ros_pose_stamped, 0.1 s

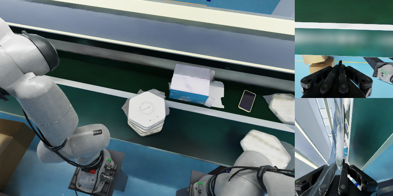R 142 -556 130, 78 61 -13, -20 3 -98, 21. L 277 832 305, -17 -1 -99, 3 -100 1, 0. Camera -116 1 1003, 50 12 -86, 23 -97 0
right_pose: {position: {x: 0.1422, y: -0.5564, z: 0.1296}, orientation: {x: -0.652, y: 0.377, z: -0.242, w: 0.612}}
right_gripper: {position: 0.0210}
left_pose: {position: {x: 0.2769, y: 0.8323, z: 0.3049}, orientation: {x: 0.996, y: 0.014, z: -0.085, w: 0.004}}
left_gripper: {position: 0.0000}

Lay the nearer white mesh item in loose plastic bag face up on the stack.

right_pose: {position: {x: 0.1901, y: -0.5894, z: 0.1874}, orientation: {x: -0.690, y: 0.442, z: -0.099, w: 0.564}}
right_gripper: {position: 0.0000}
